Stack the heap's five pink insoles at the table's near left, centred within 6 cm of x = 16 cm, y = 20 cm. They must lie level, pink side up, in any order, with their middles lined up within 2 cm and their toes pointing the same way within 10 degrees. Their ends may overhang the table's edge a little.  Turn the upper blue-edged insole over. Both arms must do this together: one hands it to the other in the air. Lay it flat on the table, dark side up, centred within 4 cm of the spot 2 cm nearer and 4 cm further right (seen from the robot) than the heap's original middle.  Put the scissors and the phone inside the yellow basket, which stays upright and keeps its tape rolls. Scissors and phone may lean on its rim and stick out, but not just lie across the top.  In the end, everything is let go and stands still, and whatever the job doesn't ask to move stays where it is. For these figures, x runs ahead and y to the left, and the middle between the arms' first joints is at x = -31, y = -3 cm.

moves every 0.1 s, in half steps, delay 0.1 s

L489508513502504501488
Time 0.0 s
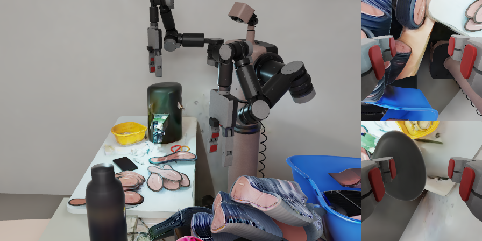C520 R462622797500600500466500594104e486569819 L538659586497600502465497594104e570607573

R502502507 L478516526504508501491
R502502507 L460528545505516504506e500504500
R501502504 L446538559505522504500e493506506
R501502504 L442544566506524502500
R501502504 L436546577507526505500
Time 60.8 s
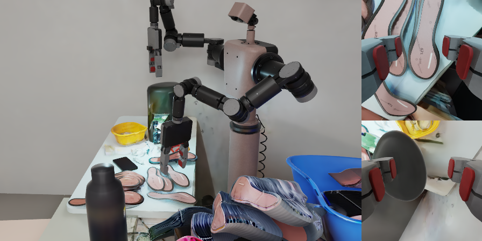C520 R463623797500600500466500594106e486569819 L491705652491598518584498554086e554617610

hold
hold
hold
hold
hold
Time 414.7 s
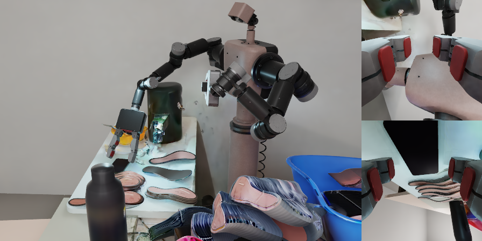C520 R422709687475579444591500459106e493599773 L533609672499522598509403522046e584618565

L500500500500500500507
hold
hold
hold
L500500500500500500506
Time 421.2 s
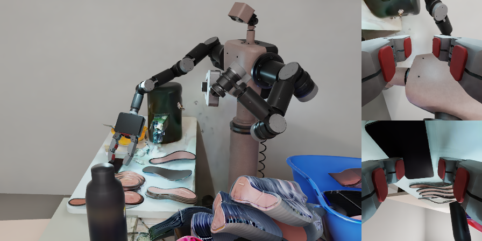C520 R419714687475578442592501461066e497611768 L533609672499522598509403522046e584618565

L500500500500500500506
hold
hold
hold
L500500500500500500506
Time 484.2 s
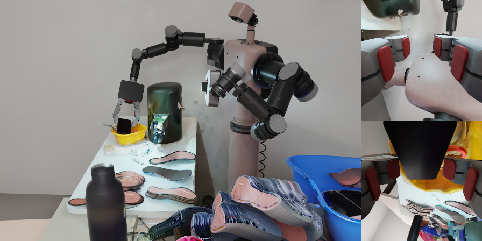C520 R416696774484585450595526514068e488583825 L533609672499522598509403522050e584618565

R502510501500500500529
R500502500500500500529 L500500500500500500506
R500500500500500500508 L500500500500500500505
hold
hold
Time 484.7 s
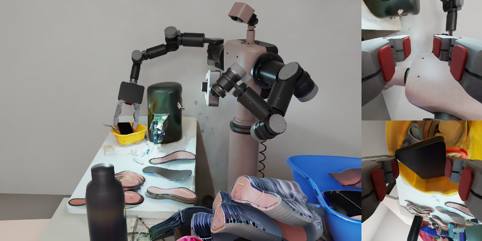C520 R416698774484585450595526514093e488584825 L533609672499522598509403522046e584618565

L500500500500500500506
hold
hold
hold
L500500500500500500508
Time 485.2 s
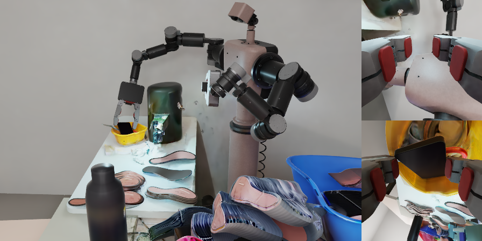C520 R416698774484585450595526514093e488584825 L533609672499522598509403522053e584618565

hold
hold
hold
L500500500500500500506
hold
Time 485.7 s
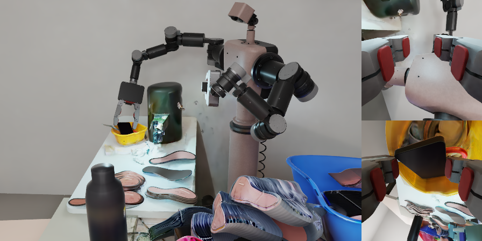C520 R416698774484585450595526514093e488584825 L533609672499522598509403522051e584618565

hold
L500500500500500500505
L500500500500500500505
hold
hold
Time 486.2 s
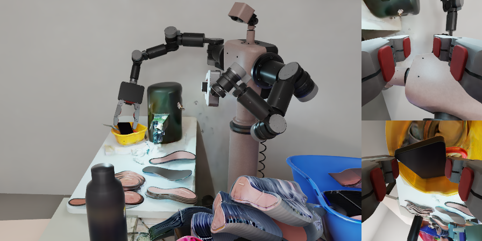C520 R416698774484585450595526514093e488584825 L533609672499522598509403522045e584618565

L500500500500500500507
hold
hold
hold
L500500500500500500506
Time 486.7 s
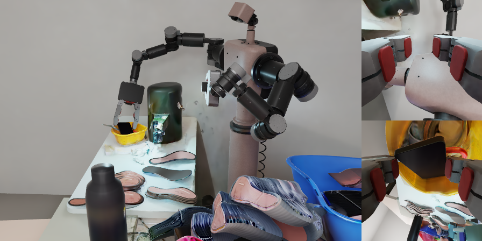C520 R416698774484585450595526514093e488584825 L533609672499522598509403522054e584618565

hold
hold
hold
L500500500500500500505
hold
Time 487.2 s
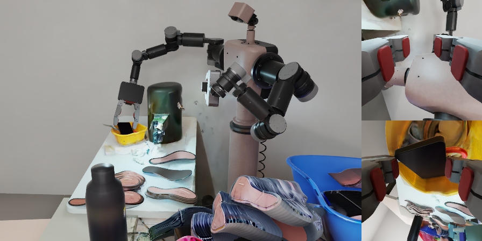C520 R416698774484585450595526514093e488584825 L533609672499522598509403522052e584618565

hold
L500500500500500500505
L500500500500500500505
hold
hold
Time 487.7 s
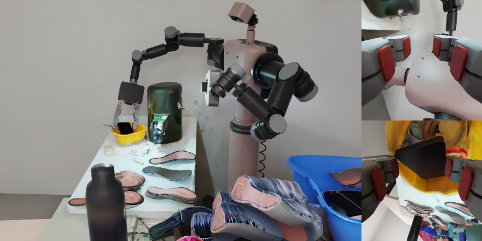C520 R416698774484585450595526514093e488584825 L533609672499522598509403522046e584618565

L500500500500500500507
hold
hold
hold
L500500500500500500506
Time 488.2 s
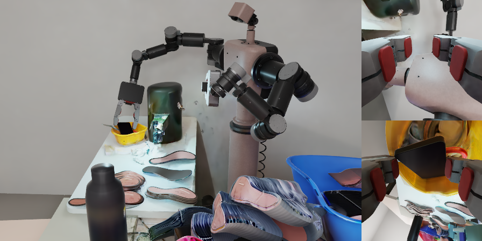C520 R416698774484585450595526514093e488584825 L533609672499522598509403522053e584618565

hold
hold
hold
L500500500500500500508
R501486503
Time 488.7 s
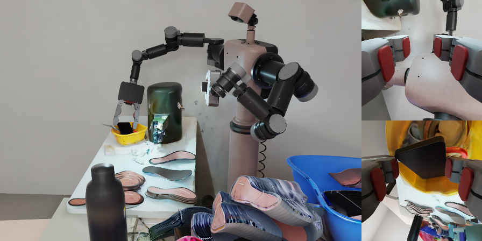C520 R416698774484585450595526514093e488583825 L533609672499522598509403522052e584618565

R504470508
R500456506
R499452504 L500500500500500500506
R493426495
R490402488
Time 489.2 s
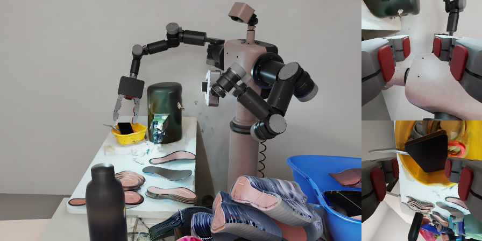C520 R417685775484585450596526514093e490577826 L533609672499522598509403522046e584618565

R487392484 L500500500500500500505
R483386483 L500500500500500500505
R488414487
R495446492
R495474496 L500500500500500500507
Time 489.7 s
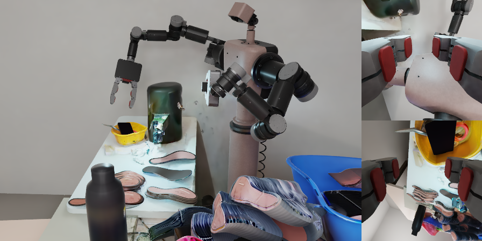C520 R414661772484585450595526514093e491568822 L533609672499522598509403522053e584618565

R497494497
hold
hold
L500500500500500500506
hold
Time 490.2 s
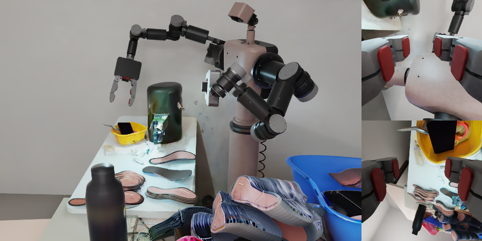C520 R413660771483585450595527514093e491568820 L533609672499522598509403522051e584618565

hold
L500500500500500500505
L500500500500500500506
hold
hold
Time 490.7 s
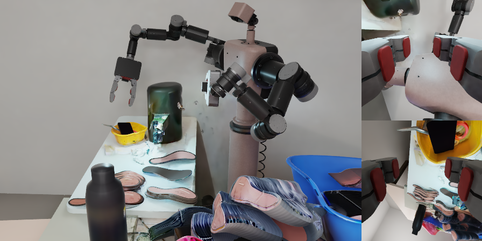C520 R413660771483585450595527514093e491568820 L533609672499522598509403522046e584618565

L500500500500500500506
hold
hold
hold
L500500500500500500506
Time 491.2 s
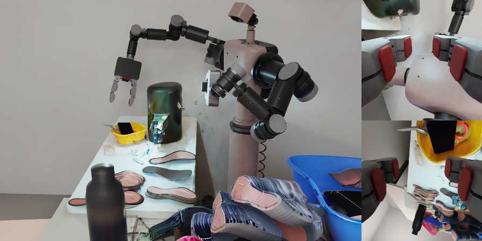C520 R413660771483585450595527514093e491568820 L533609672499522598509403522053e584618565

hold
hold
hold
L500500500500500500507
hold
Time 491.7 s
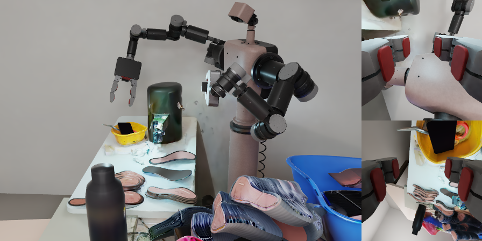C520 R413660771483585450595527514093e491568820 L533609672499522598509403522052e584618565

hold
hold
L500500500500500500506
hold
hold
